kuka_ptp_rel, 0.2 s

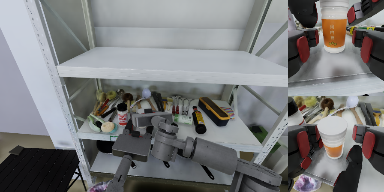R joints 157 -108 15 55 8 -63 -111, 838 7 80, 83 20 -52, 21 -98 -4, 106. L joints -105 -108 148 -51 95 47 -108, 823 5 35, 97 -22 -9, -23 -97 -5, 106. Torso joints 434. Base. Camera 130 0 623, 87 0 -50, 0 -100 1

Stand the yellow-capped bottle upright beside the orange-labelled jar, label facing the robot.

R: PTP_REL {A1 -1.08, A2 1.09, A3 0.19, A4 4.30, A5 -0.80, A6 -2.77, A7 0.31}
R: GRIP(106.0)
L: PTP_REL {A1 2.31, A2 1.12, A3 0.40, A4 -4.11, A5 -0.83, A6 0.46, A7 2.83}
